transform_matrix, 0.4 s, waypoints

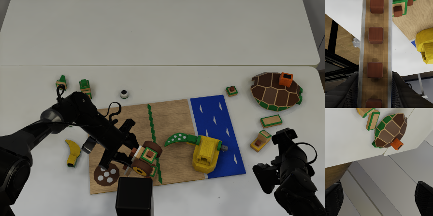R 268 -324 223, 80 -22 -56, 59 50 64, 75. L 245 64 159, -21 -65 -73, 91 -40 9, 31. Camera -239 -34 1082, 58 3 -82, 6 -100 0
right matrix: -0.138 0.586 0.799 0.268 0.839 0.497 -0.220 -0.324 -0.526 0.640 -0.560 0.223; gripper: 0.075
left matrix: 0.345 0.914 -0.215 0.245 0.647 -0.397 -0.650 0.064 -0.680 0.085 -0.729 0.159; gripper: 0.031

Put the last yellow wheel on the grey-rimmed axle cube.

right matrix: -0.020 0.622 0.783 0.254 0.852 0.420 -0.312 -0.360 -0.523 0.661 -0.539 0.219; gripper: 0.076
left matrix: 0.619 0.754 -0.220 0.239 0.518 -0.603 -0.607 0.072 -0.590 0.262 -0.764 0.152; gripper: 0.000
